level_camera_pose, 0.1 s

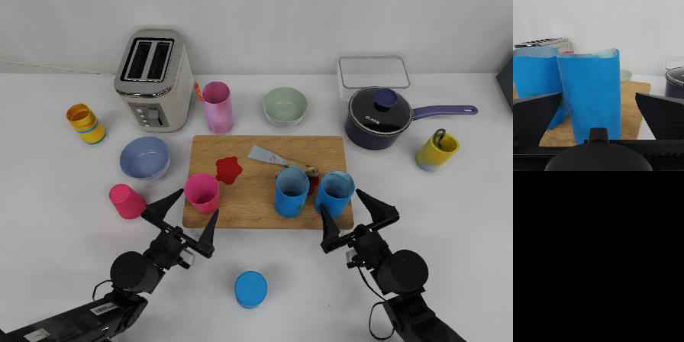R 173 627 265, -41 2 91, 91 7 40, 87. L -133 630 262, 51 -4 86, 86 8 -50, 87. Camera 789, -1 88 47, 100 1 0
R543657316459502591591507540087 L467658315551496586586508450087

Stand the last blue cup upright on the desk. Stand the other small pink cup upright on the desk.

R544656314459503591591507541088 L466656313551497586586508450088
